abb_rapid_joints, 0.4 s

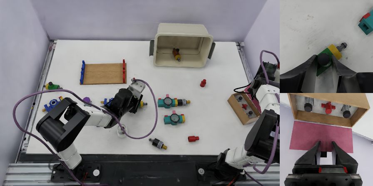R joints -24 84 58 -26 24 26, 311 -502 131, 36 -60 -71, 85 52 0, 26. L joints -40 96 35 31 -6 -3, 325 52 52, 72 -48 -50, -56 -83 0, 23. Camera -184 49 954, 52 -1 -85, -1 -100 1
T_ROB_R: MoveAbsJ [-24.3,84.4,58.4,-25.7,23.6,26.2], vmax, fine, tool0;
T_ROB_R: g_MoveTo 25.5;
T_ROB_L: MoveAbsJ [-39.9,95.9,34.9,30.8,-5.6,-3.4], vmax, fine, tool0;
T_ROB_L: g_MoveTo 22.5;

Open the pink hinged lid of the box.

T_ROB_R: MoveAbsJ [-24.3,84.5,58.5,-25.7,23.6,26.4], vmax, fine, tool0;
T_ROB_R: g_MoveTo 59.9;
T_ROB_L: MoveAbsJ [-40.0,95.9,34.9,30.8,-5.6,-3.4], vmax, fine, tool0;
T_ROB_L: g_MoveTo 42.3;
